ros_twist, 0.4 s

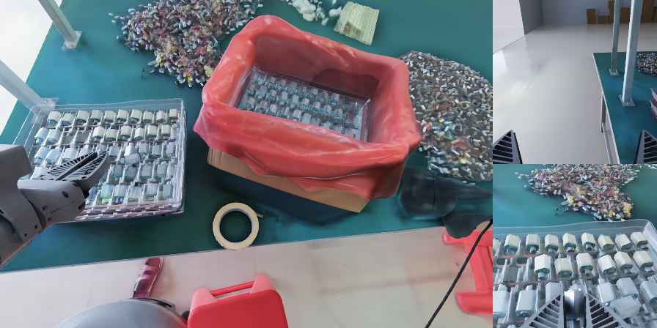R 613 -173 120, 80 -15 -59, -14 -99 6, 18. L 341 273 276, 94 3 -35, 2 -100 -3, 119. Camera 365 -429 547, 45 -10 -89, -10 -99 6

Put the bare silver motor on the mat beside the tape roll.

right_twist: {linear: {x: -0.080, y: -0.104, z: 0.048}, angular: {x: 0.00, y: 0.11, z: 0.07}}
right_gripper: {position: 0.012}
left_twist: {linear: {x: 0.000, y: 0.000, z: 0.000}, angular: {x: 0.00, y: 0.00, z: 0.00}}
left_gripper: {position: 0.119}
